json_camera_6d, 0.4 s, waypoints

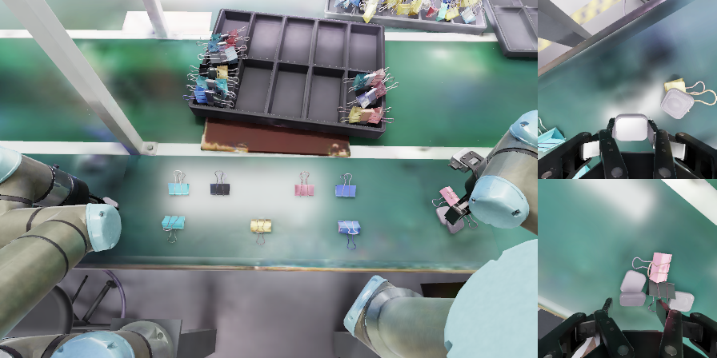R 472 83 742, 13 51 85, 85 -50 17, 65. L -414 69 768, 9 29 95, -87 -45 22, 48. Camera 777, 0 -43 -90
{"right": {"position": [0.472, 0.083, 0.742], "rotation": [-0.517, -0.698, 0.495, 0.847, -0.503, 0.173], "gripper": 0.065}, "left": {"position": [-0.414, 0.069, 0.768], "rotation": [-0.492, 0.846, -0.206, -0.866, -0.451, 0.217], "gripper": 0.048}}

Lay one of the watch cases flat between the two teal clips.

{"right": {"position": [0.478, 0.093, 0.740], "rotation": [-0.472, -0.722, 0.506, 0.873, -0.463, 0.153], "gripper": 0.065}, "left": {"position": [-0.306, 0.055, 0.788], "rotation": [-0.185, 0.941, -0.282, -0.982, -0.169, 0.080], "gripper": 0.008}}
